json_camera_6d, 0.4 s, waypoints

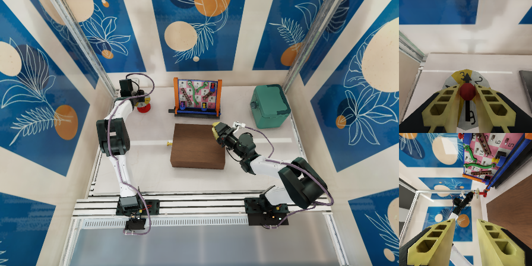R 70 -27 894, -68 -62 39, 2 51 86, 34. L -354 -228 1108, -2 -37 93, 100 -4 1, 22. Camera 973, -1 -50 -87
{"right": {"position": [0.070, -0.027, 0.894], "rotation": [0.732, -0.595, 0.332, 0.022, 0.508, 0.861], "gripper": 0.034}, "left": {"position": [-0.354, -0.228, 1.108], "rotation": [-0.038, -0.928, -0.371, 0.999, -0.044, 0.007], "gripper": 0.022}}

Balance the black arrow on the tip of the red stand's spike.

{"right": {"position": [0.070, -0.027, 0.894], "rotation": [0.732, -0.595, 0.332, 0.021, 0.507, 0.862], "gripper": 0.034}, "left": {"position": [-0.356, -0.226, 1.108], "rotation": [-0.041, -0.929, -0.367, 0.999, -0.051, 0.016], "gripper": 0.000}}
